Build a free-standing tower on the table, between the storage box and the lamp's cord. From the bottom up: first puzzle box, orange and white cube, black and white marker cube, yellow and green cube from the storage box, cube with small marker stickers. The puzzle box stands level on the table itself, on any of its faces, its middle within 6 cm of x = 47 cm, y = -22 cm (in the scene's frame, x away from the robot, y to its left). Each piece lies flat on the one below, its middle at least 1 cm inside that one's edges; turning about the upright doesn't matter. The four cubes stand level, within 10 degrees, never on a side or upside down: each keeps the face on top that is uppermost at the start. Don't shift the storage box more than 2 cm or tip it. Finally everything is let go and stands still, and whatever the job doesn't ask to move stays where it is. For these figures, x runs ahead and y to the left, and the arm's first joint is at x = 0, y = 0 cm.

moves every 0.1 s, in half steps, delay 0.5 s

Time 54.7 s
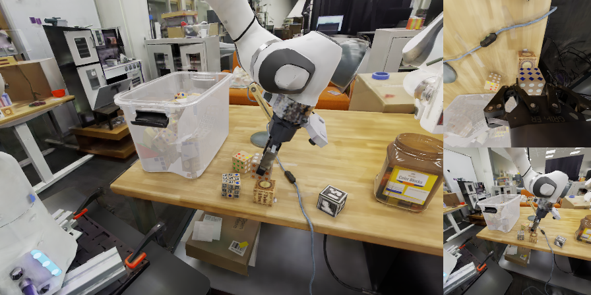C529 R523593381468594509468498405056e458456336

R524530502497498492490
R524530502497498492490
R524526502497498492490
R526522501497498492490e519518493
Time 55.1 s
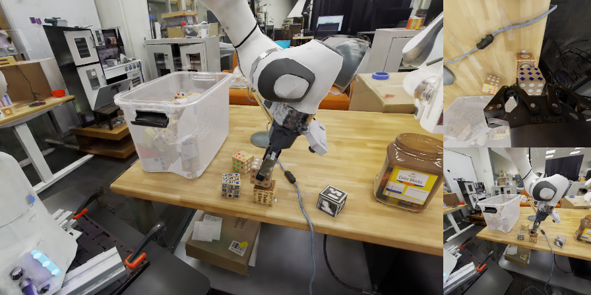C529 R523596379467594511466499406056e460457335

R526518501497498492490e517516494
R526516501497498492490
R528516501497500492490
R526516501497500492490
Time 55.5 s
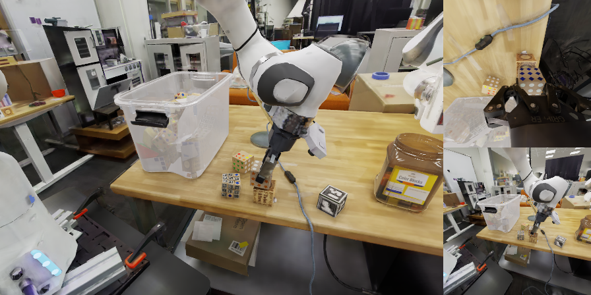C529 R522598379468594511466499406056e461458335

R522514503498500494490
R517510505
R512506504
R510502503
